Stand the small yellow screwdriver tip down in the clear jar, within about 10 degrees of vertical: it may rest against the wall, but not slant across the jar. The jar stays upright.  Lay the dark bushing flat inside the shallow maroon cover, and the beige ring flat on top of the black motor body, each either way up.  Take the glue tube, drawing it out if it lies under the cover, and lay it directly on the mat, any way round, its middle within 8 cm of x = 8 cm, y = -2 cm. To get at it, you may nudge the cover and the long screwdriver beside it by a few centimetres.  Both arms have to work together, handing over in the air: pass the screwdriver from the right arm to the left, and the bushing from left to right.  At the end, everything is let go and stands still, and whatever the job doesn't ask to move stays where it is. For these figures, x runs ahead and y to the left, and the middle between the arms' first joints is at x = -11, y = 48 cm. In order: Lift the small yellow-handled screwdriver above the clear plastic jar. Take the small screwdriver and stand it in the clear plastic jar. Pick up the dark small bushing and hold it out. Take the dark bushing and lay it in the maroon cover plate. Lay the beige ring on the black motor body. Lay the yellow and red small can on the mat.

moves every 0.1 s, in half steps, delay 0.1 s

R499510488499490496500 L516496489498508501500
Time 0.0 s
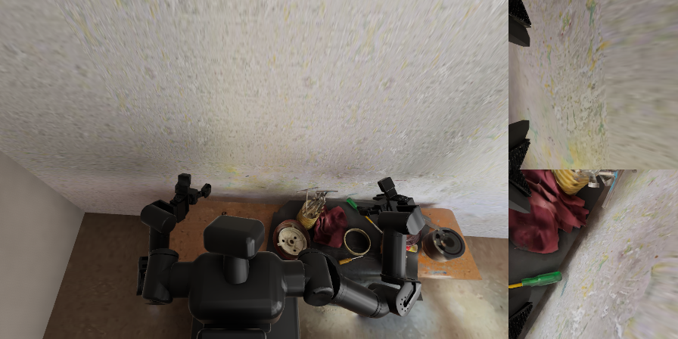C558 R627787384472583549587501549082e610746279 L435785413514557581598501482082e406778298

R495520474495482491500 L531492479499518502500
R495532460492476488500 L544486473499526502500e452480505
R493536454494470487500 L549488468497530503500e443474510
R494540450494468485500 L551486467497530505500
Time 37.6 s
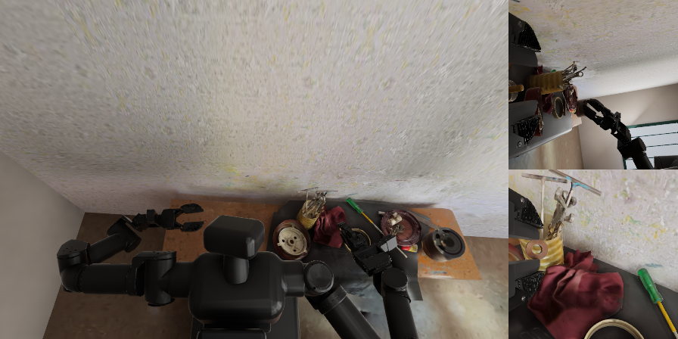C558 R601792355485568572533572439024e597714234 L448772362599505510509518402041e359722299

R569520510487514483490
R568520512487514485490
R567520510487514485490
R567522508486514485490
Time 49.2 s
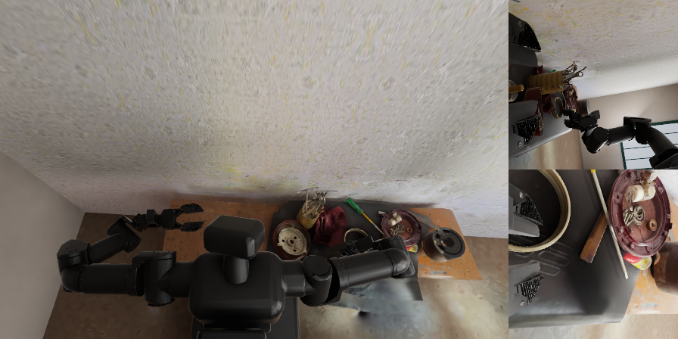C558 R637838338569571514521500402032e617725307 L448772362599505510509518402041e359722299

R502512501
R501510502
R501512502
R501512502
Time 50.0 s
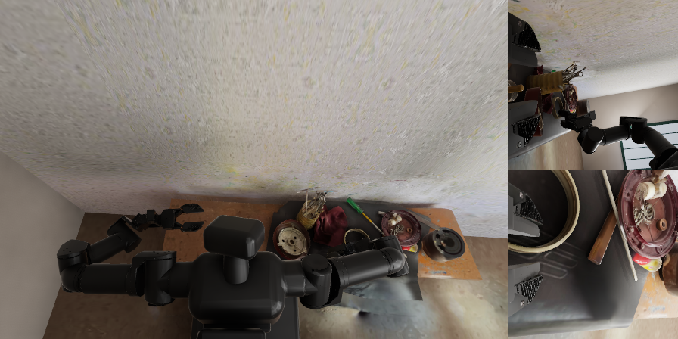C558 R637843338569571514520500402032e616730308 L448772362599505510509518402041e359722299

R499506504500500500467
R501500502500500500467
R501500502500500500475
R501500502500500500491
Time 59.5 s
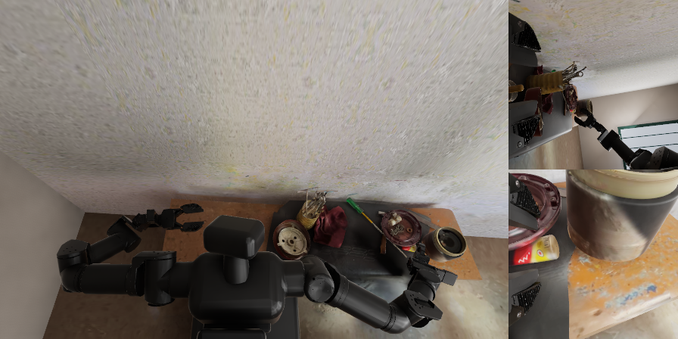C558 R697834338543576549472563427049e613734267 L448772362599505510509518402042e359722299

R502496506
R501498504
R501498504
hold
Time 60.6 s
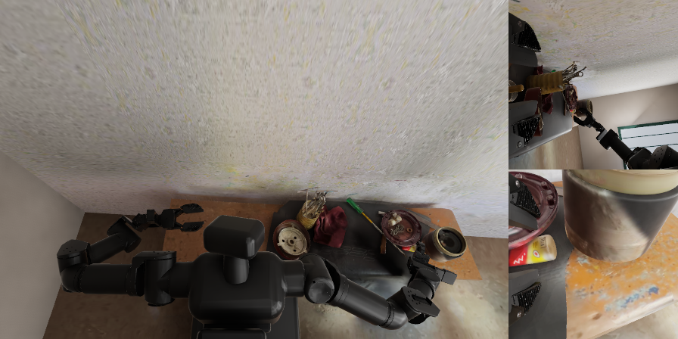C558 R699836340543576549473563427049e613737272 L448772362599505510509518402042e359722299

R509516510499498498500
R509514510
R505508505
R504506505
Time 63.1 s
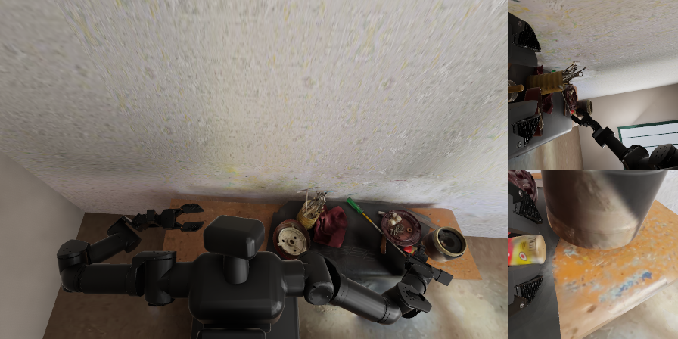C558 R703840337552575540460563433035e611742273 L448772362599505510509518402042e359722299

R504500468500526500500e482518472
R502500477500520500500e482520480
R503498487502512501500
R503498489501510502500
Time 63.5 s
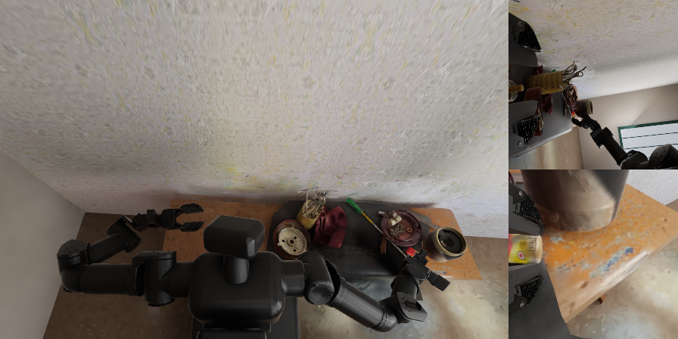C558 R704841332557575533452563439034e609744269 L448772362599505510509518402042e359722299

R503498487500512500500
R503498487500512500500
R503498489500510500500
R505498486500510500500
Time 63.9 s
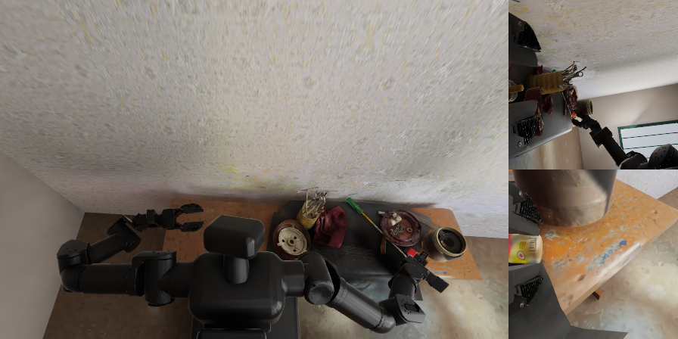C558 R704841330559576528448563442034e608745268 L448772362599505510509518402042e359722299

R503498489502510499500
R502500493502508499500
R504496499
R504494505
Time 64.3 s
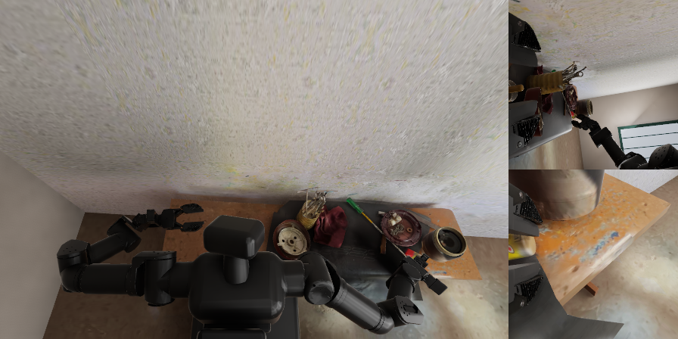C558 R704841327560576526445563445032e607746267 L448772362599505510509518402042e359722299

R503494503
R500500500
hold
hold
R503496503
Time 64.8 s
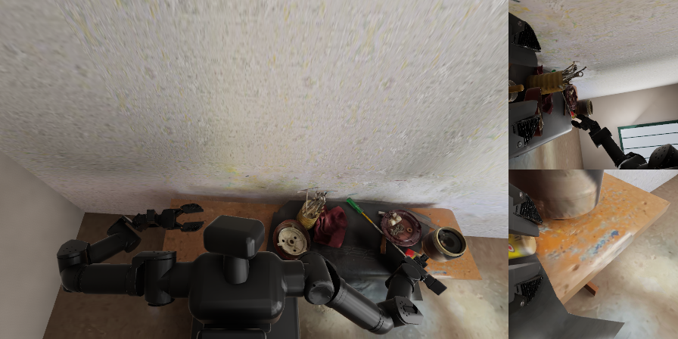C558 R704842327560576526445563445032e607746267 L448772362599505510509518402042e359722299

R503496503
R500484506496498501519
R496470507492498502519
R494472516483496507516
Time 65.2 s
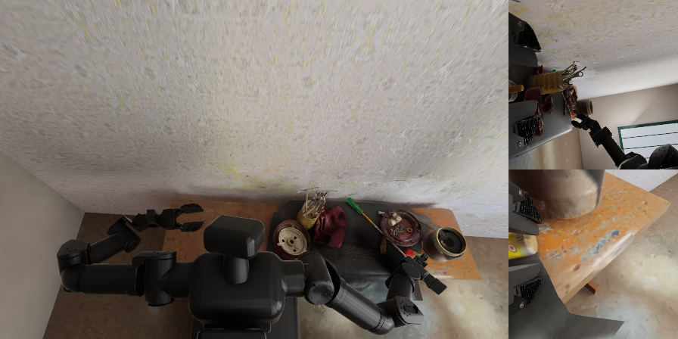C558 R703839328559577524444561443045e608745269 L448772362599505510509518402042e359722299

R489488522474494511507
R488494530470492510500
R485500527468492511500
R487502522470494510500
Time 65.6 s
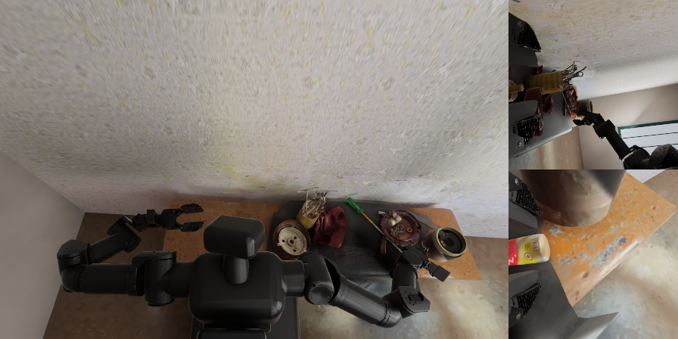C558 R700838332552585509443542430051e612740275 L448772362599505510509518402042e359722299

R493504521474494509500
R502512514483496507500
R508514506492498502500
R508514500494500502500
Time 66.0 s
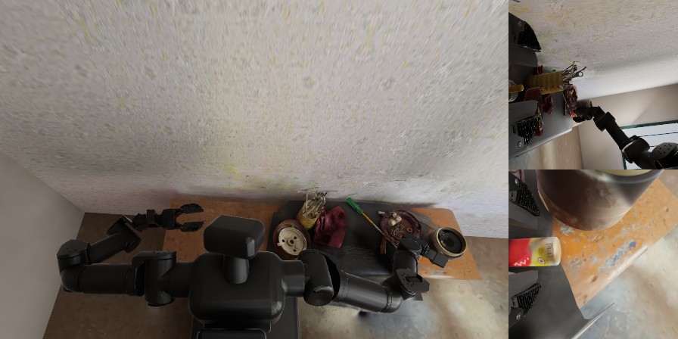C558 R700840335547588500443531424051e614740285 L448772362599505510509518402042e359722299

R504512501
R504512499
R505512496
R505512496
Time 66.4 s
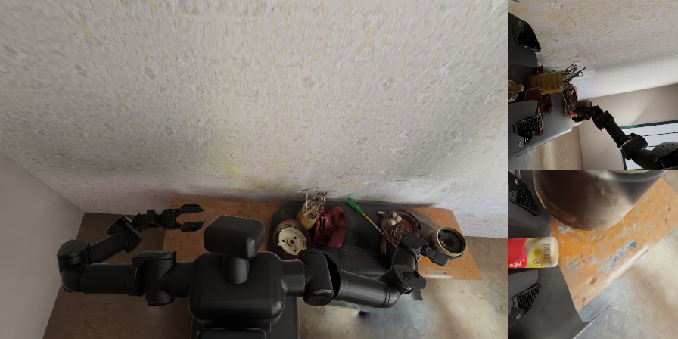C558 R701842335547588499443529423051e613742289 L448772362599505510509518402042e359722299

R506510498
R504506499
R502502499500500500460
R500500500500500500460
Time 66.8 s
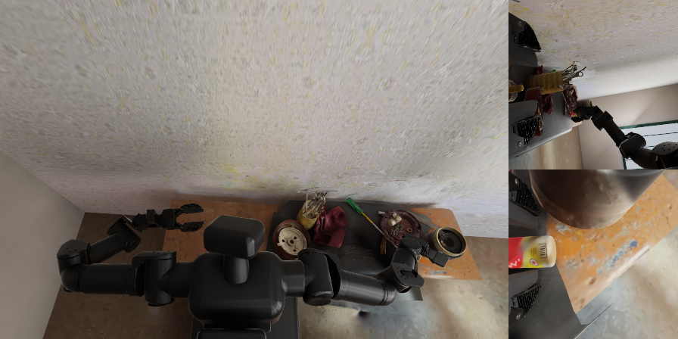C558 R702843335547588499443529423048e613743291 L448772362599505510509518402042e359722299

R499502498500500500460
R499502498500500500463
R499502498500500500463
R499502498500500500463
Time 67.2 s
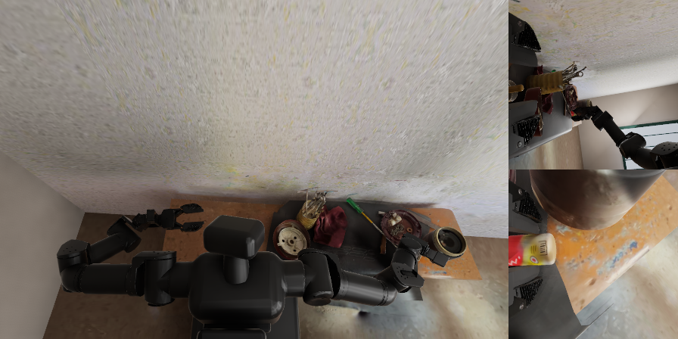C558 R702843336547588499443529423037e613743290 L448772362599505510509518402042e359722299

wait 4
R505492488507504494490
R510484476515508487490
R513464473514506490490
R511446478509504493490
R506424486505498495490
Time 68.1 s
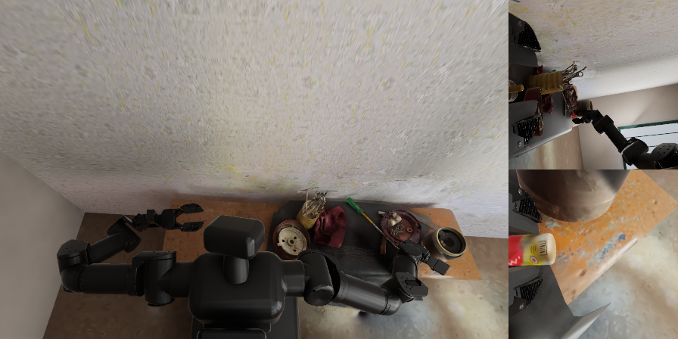C558 R703838329552585503441539429037e614739279 L448772362599505510509518402042e359722299

R495418489501492498490
R468446496498486499490e494476433
R446474507498480499490e483494438
R427500512501478502490
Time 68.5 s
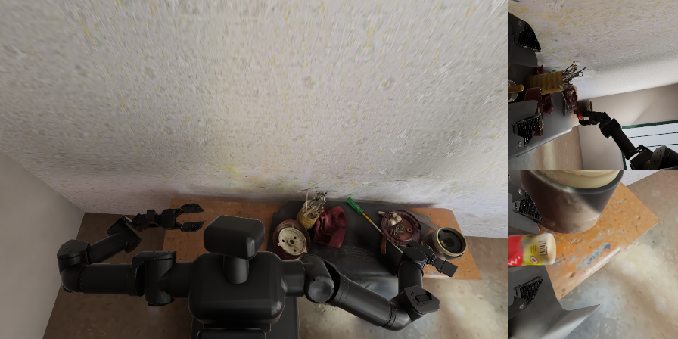C558 R697829327553585507448538424037e613733267 L448772362599505510509518402042e359722299

R430498517501476502490
R428500516499476502490
R429500513498476501490
R427502514498476501490
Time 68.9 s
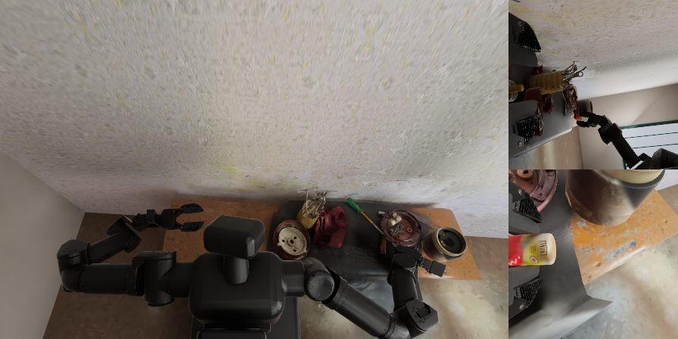C558 R683829329550585514461537416037e610731258 L448772362599505510509518402042e359722299

R427502512496478501490
R429502513498478501490
R429502513498476501490
R428504510497476503490
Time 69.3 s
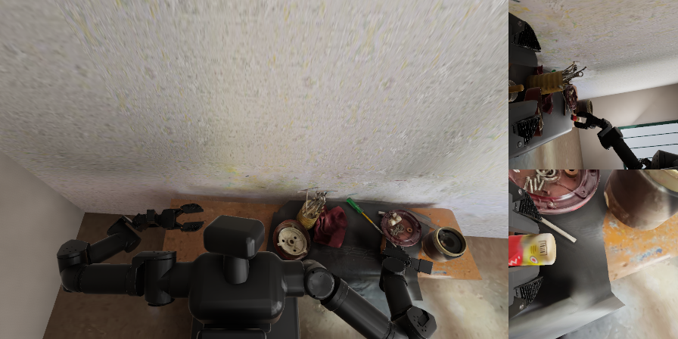C558 R669830330547586519474535410037e608729252 L448772362599505510509518402042e359722299

R427504512499476502490e485498475
R429502513498478501490e485500477
R424506511497478503490
R425504513497476503490
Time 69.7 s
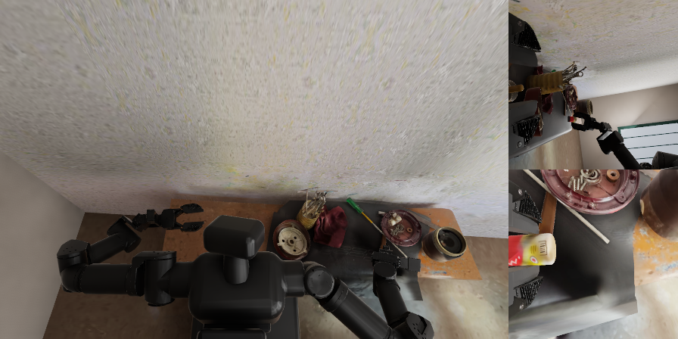C558 R657831331544587524487533406037e606728248 L448772362599505510509518402042e359722299

R425506508498476501490
R425506508498478501490
R423508507497478503490
R430510509497478503490
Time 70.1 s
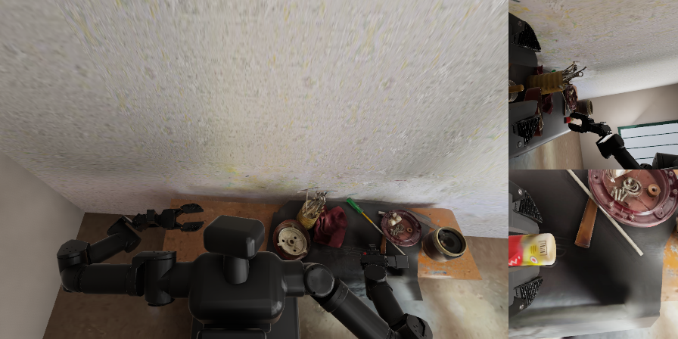C558 R641832333538588529503530405037e605725246 L448772362599505510509518402042e359722299

R438514509499480502490
R458510507498488501490e498506499
R472518506498492501490e497514503
R482524509
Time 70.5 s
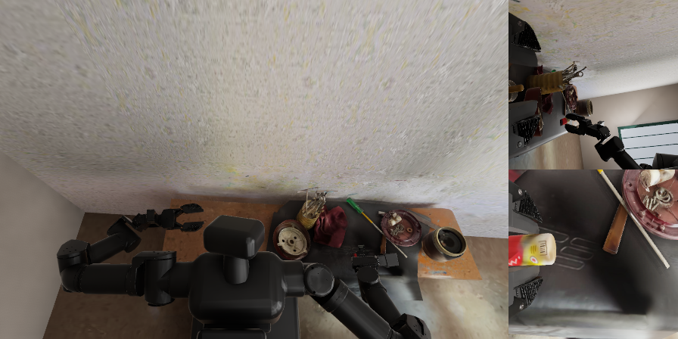C558 R632835333535588531512529405037e605725246 L448772362599505510509518402042e359722299

R485526506501496502490
R491512507
R498510507
R500512508
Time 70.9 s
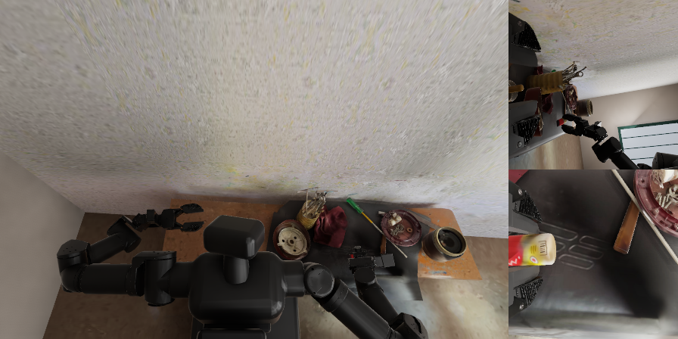C558 R630839333534589532513529405037e605727247 L448772362599505510509518402042e359722299

R500514508
R500512508
R500510508
R500510508
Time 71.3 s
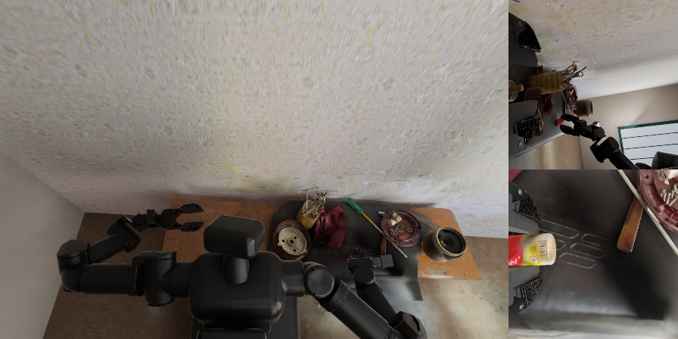C558 R630842333533589531513529405037e605729248 L448772362599505510509518402042e359722299

R500508508
R500506508
R502502508
R502500508
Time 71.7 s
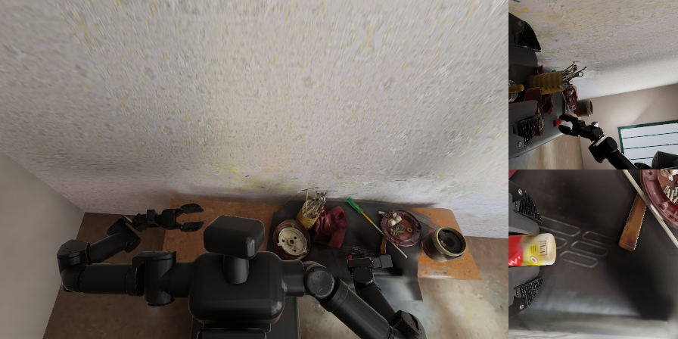C558 R630843333533589532513529405037e605730248 L448772362599505510509518402042e359722299

R500498506
R500498506
R500498506
R500498506
R499500504
hold
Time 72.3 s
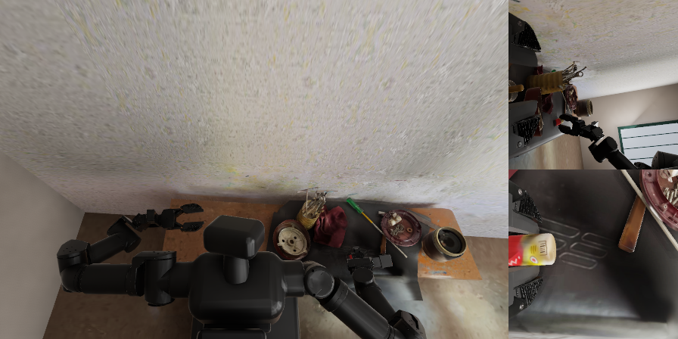C558 R630843334533589532513529405037e605730249 L448772362599505510509518402042e359722299

hold
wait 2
R501500502499500498521
R501500502499500498521
R498500501500500500519
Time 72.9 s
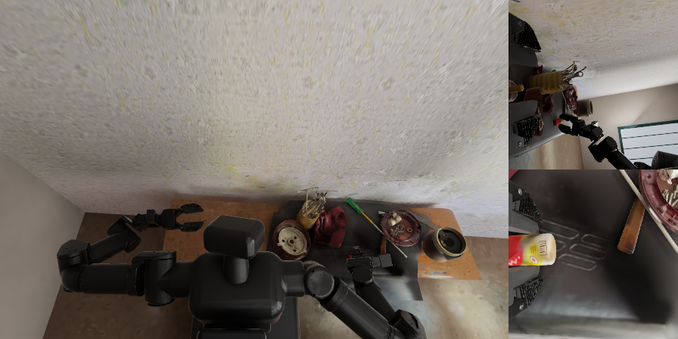C558 R630843334534588532514529405047e605730249 L448772362599505510509518402042e359722299

R499500498500500500510
hold
hold
hold
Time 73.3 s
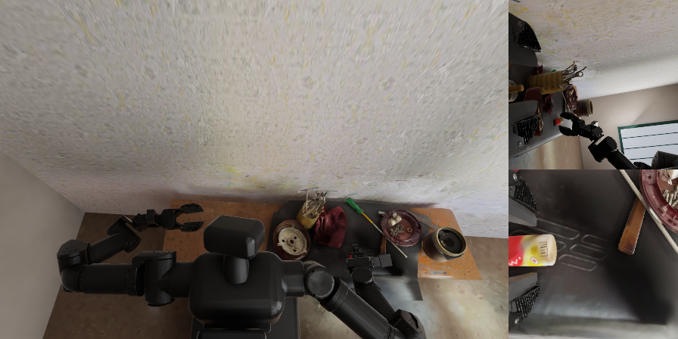C558 R630843334534588532514529405057e605729248 L448772362599505510509518402042e359722299

hold
R497468497
R494436493
R493410496
R492400494
R496436499
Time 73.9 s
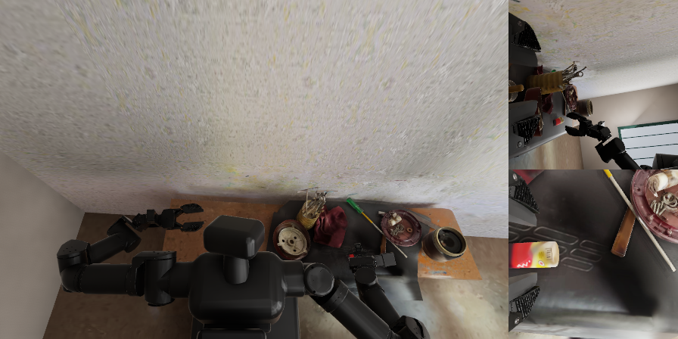C558 R629830333534589531513529405057e604723244 L448772362599505510509518402042e359722299

R499476502
hold
hold
hold
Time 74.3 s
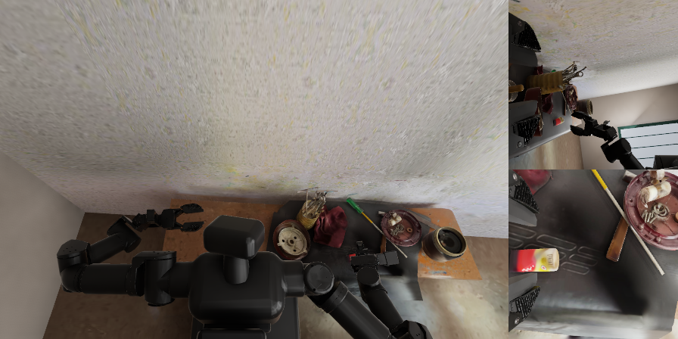C558 R629825333534588532514529405057e603720241 L448772362599505510509518402042e359722299

hold
hold
hold
hold
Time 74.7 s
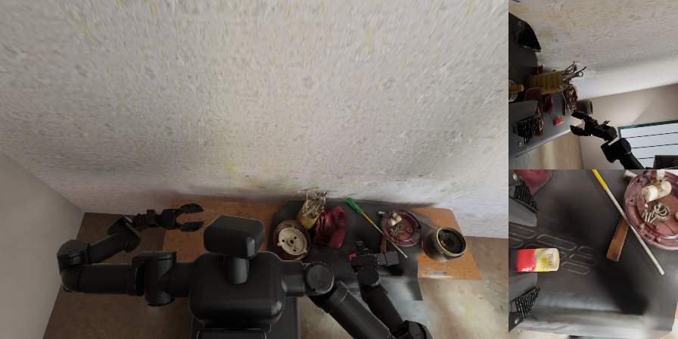C558 R629825333534588532514529405057e603720241 L448772362599505510509518402042e359722299

hold
hold
hold
hold
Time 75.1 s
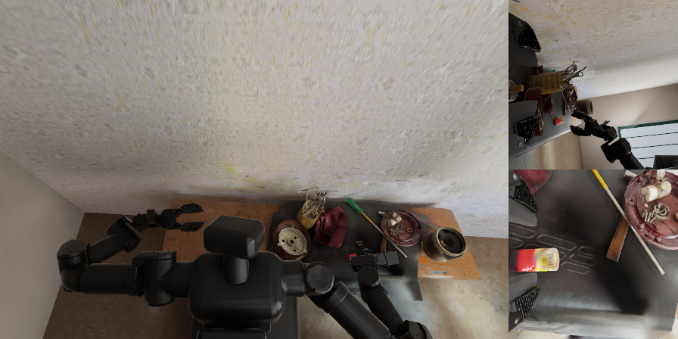C558 R629825333534588532514529405057e603720241 L448772362599505510509518402042e359722299

hold
hold
hold
hold
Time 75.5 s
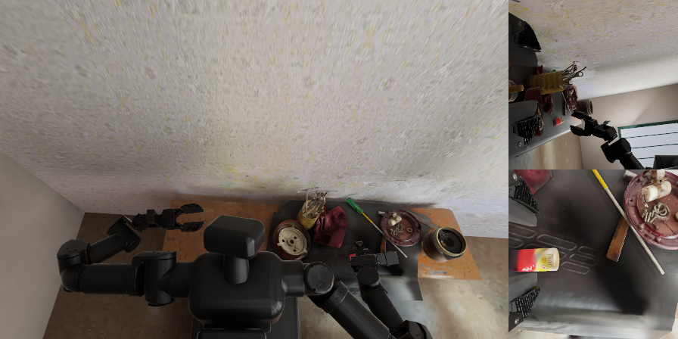C558 R629825333534588532514529405057e603720241 L448772362599505510509518402042e359722299

done
